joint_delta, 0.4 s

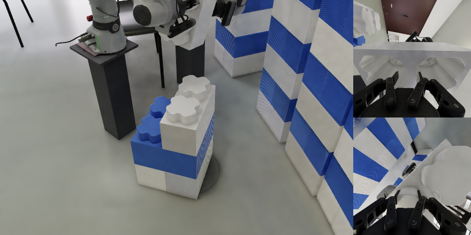R joints 14 -2 -21 -152 64 95 -8, 321 -101 777, -22 93 -28, -75 -35 -56, 55. L joints -1 41 3 -152 -83 72 98, 234 31 691, -2 -95 30, 9 30 95, 64. Camera 1208 -1091 1353, -53 52 -67, 72 69 -4

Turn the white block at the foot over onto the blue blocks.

R470398491469357559547460 L537544542512589485543501
